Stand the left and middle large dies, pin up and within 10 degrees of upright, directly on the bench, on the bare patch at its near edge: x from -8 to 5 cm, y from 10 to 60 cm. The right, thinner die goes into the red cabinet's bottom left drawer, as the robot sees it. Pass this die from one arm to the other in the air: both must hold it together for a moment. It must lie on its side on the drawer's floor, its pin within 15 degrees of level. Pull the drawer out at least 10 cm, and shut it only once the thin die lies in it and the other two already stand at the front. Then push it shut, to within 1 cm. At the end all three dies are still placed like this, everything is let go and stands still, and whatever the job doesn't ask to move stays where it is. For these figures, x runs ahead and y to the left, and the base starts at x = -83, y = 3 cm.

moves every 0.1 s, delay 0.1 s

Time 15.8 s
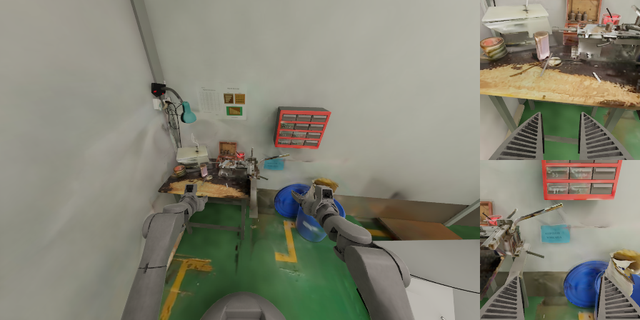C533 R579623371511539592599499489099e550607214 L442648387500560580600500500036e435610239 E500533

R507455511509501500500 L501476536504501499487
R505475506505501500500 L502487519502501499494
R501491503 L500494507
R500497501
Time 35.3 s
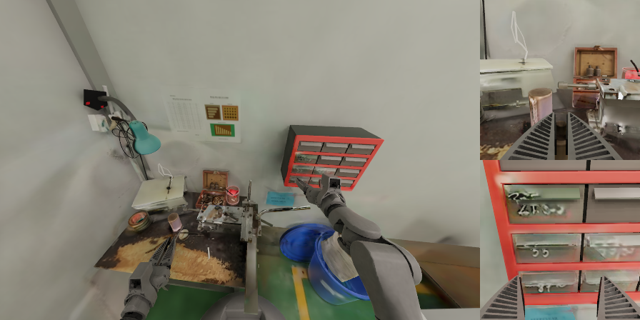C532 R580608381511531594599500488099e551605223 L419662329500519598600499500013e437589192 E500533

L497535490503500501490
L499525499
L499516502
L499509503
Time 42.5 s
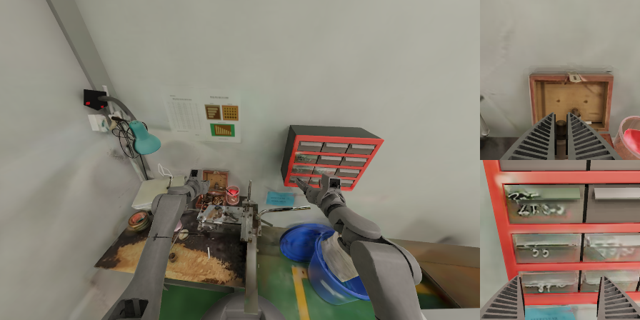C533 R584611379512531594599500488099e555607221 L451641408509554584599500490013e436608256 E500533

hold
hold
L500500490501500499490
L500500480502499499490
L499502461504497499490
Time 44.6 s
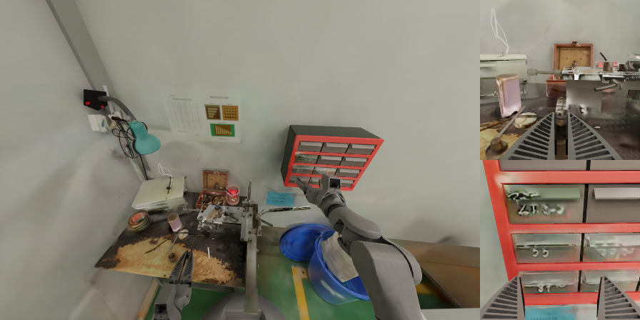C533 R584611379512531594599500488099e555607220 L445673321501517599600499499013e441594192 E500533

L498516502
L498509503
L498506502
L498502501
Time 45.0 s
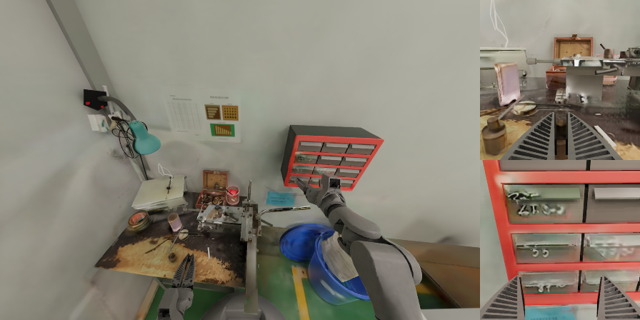C533 R584611379512531594599500488099e555607220 L445678322501517599600499499013e441598199 E500533

L497500501
L497499501
L498498500
L498499500
L498499500
L498499500
L498499500
L498499500
L498499500
L498499500
L498499500
hold
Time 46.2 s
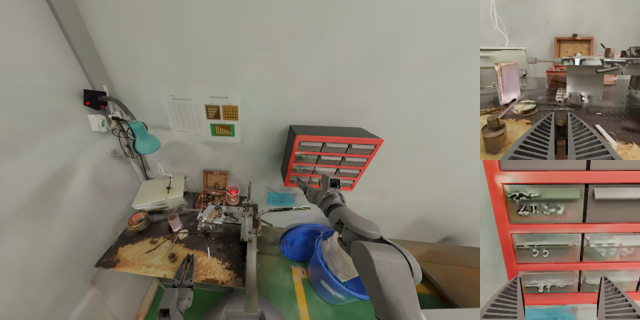C533 R584611379512531594599500488099e555607220 L445678322501516599600499499013e441599199 E500533

hold
hold
L500499500500500500514
L500499500500500500512
L500500500500500500510
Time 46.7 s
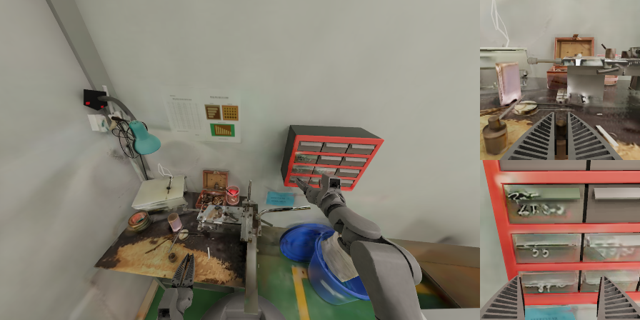C533 R584611379512531594599500488099e555607220 L444678322501516599600499499022e441599199 E500533

hold
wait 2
L500495499
L500488500
L501476506498500500500
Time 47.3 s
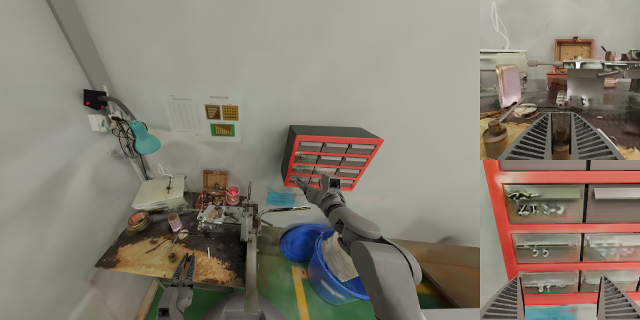C533 R584611379512531594599500488099e555607220 L444675322501515599600499499022e441596196 E500533

L502467512497499500500
L506463527493499500500
L510464541490499500500
L510465549490499501500
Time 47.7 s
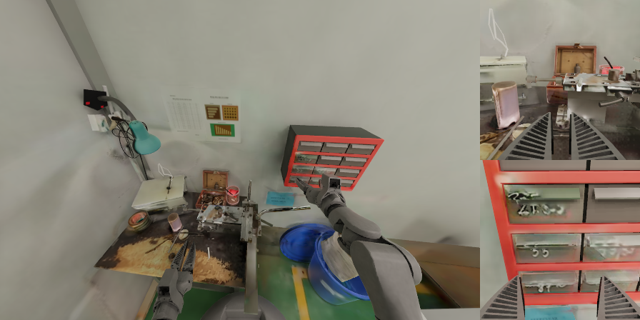C533 R584611379512531594599500488099e555607220 L446661334499524597600499501022e443592189 E500533

L510468551490499501500
L509474556491500500500
L509478560492501500500
L510485564494503501500
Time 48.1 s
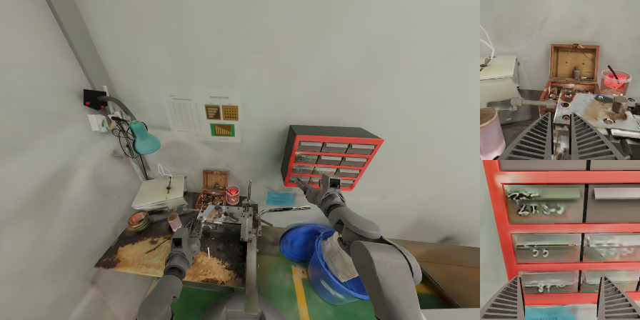C533 R584611379512531594599500488099e555607220 L449652355500538593600499501022e445597197 E500533

L510489567495504501500
L510493569495504501500
L511495569494504501500
L511494569494505501500
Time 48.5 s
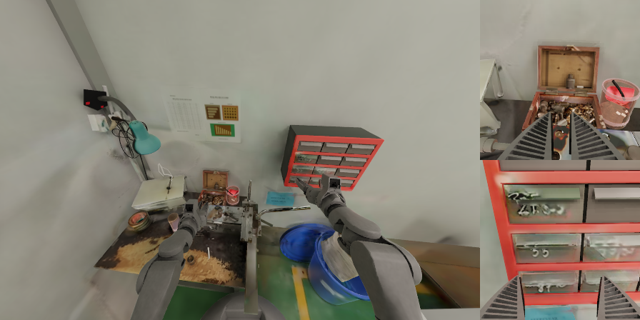C533 R584611379512531594599500488099e555607221 L454651381505546589600498496022e443607222 E500533

L510493570495505502500
L508496565496504502500
L507498560497503501500
R496504500 L506505552
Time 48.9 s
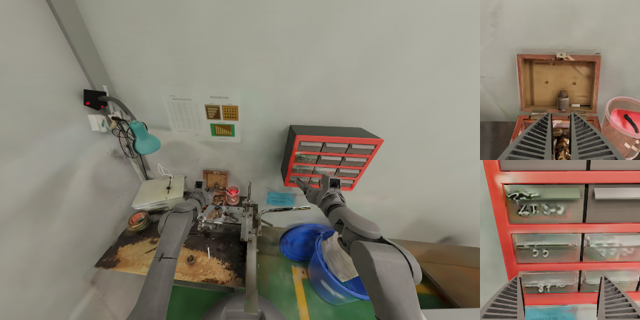C533 R584611379512531594599500488099e554607220 L457651406509552585599499490022e441609251 E500533

R493507500499500500500 L506510547499501501500
R490511499497500500500 L506511536
R488514499497500500500 L504507529
R492509500 L503504515
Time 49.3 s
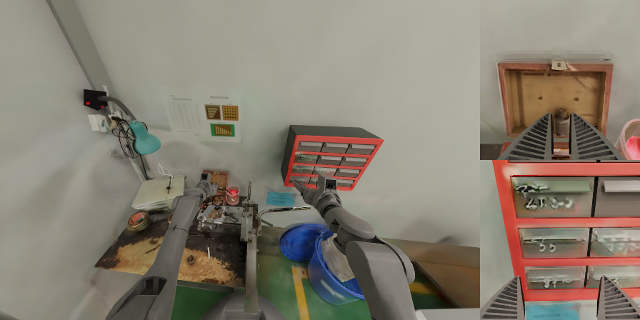C533 R580614379511534594599500488099e554607220 L459657421510553584599499489022e441606266 E500533

R498503500 L501500506
hold
hold
hold
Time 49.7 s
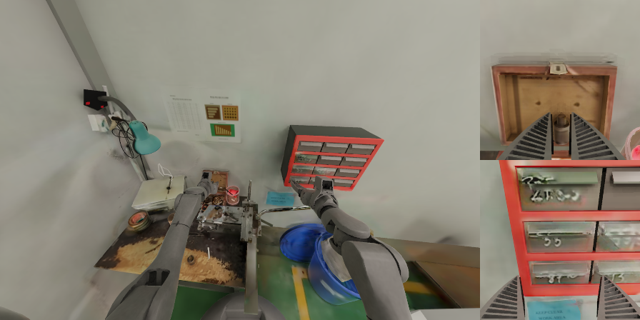C533 R580615379511534593599499488099e553607221 L460657423510553584599499489022e442605269 E500533

hold
R501502505 L501503505
R502505510 L501507509
R503506518 L502511515
R504507523 L502514520
R504504519 L502511516
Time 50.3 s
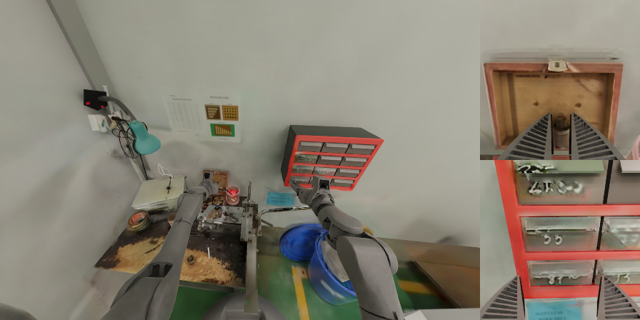C533 R580619385511535593599500488099e553608224 L460662428510554584599499489022e442604273 E500533

R503501513 L501506509
R503500508 L501504504
R502500506 L501503503
R501499503500499500460 L501501502500500500478
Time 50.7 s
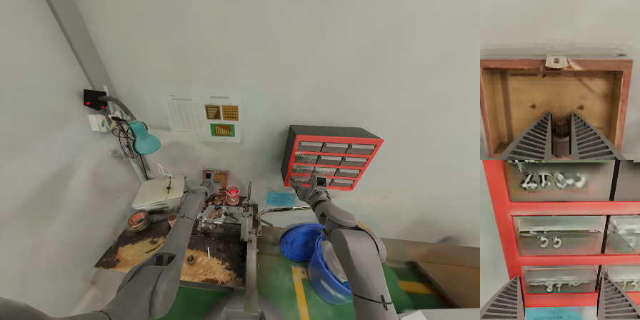C533 R581619388511534593599500488099e554609229 L460663430510553584599499489022e442602277 E500533

R501498501500499500460 L500500500500500500478
R501499501500500500460 L498500500500499500488
R501499501500500500460 L498501500500499500488
R501499501500500500460 L497500501500499500488
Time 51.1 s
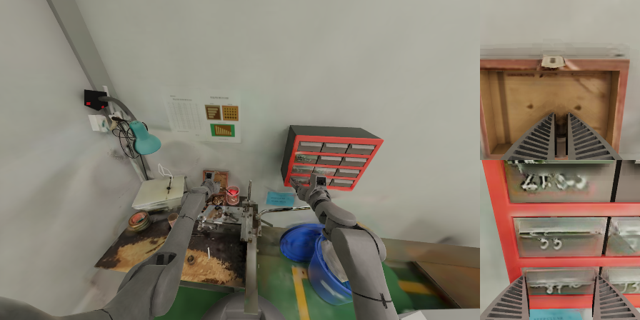C532 R577617391511534593599500489087e550607231 L457661433510553584599499489013e439600279 E500533

L497500501
L498500500
L498500500
L497500500
L497500500
L498500501
L498500501
L497500500
L497500500
L498500500
L498500501
L497500501
L497500500
R500499495 L497497499
R500499490 L498495498
R498499477 L497486492
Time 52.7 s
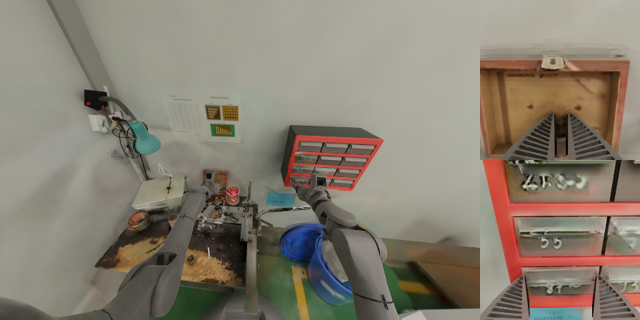C532 R577617390511534593599500489087e550606228 L457660433509553584599499490013e439600278 E500533

R497499467 L496479486
R496500461 L498473478
R495500459 L499470471
R495500460 L503466466
